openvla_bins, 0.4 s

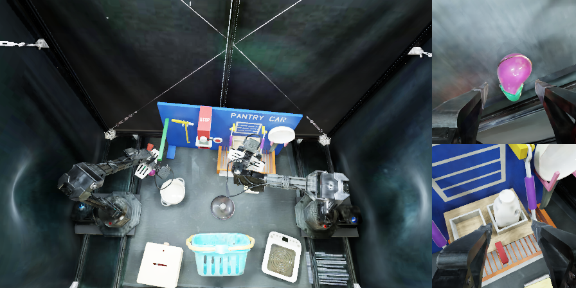R 156 27 1110, 35 -46 82, 90 41 -16, 47. L -339 124 1273, -15 38 91, -50 77 -40, 56. Camera 1244, 5 -44 -89

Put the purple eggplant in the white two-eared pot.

128 128 128 128 128 128 190 127 130 133 129 128 128 239
